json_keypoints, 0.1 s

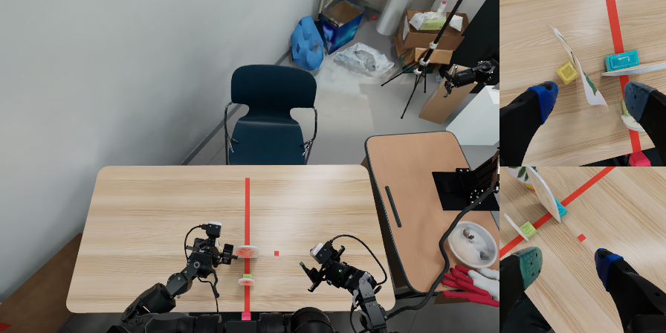R 217 -203 255, 51 56 -65, 73 -69 -1, 45. L 279 79 182, 48 -17 -86, -23 -97 6, 59. Camera 1 -19 1253, 48 -1 -88, -2 -100 0
{"right": {"points": [154.8, -270.4, 332.8, 192.9, -181.2, 255.0, 240.1, -225.7, 254.2]}, "left": {"points": [220.8, 99.1, 285.1, 269.9, 40.7, 184.4, 287.8, 117.3, 179.5]}}

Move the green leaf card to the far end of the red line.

{"right": {"points": [154.7, -270.4, 332.6, 192.4, -180.8, 254.9, 240.3, -226.0, 254.0]}, "left": {"points": [228.0, 98.0, 264.1, 276.4, 39.4, 163.0, 293.7, 116.9, 157.7]}}
